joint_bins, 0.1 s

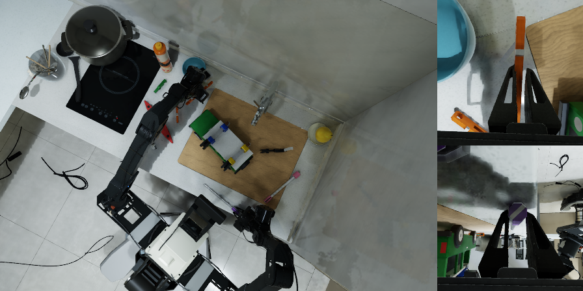R joints 30 96 -37 -14 21 117, 246 -101 18, -1 63 -78, -100 -2 0, 17. L joints 7 117 -120 33 -8 10, 559 368 74, 48 -6 -87, -12 -99 0, 8. Camera 237 8 1458, 12 10 -99, 65 -76 1

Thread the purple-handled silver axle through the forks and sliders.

128 118 131 128 125 125 0 131 119 130 138 113 130 0
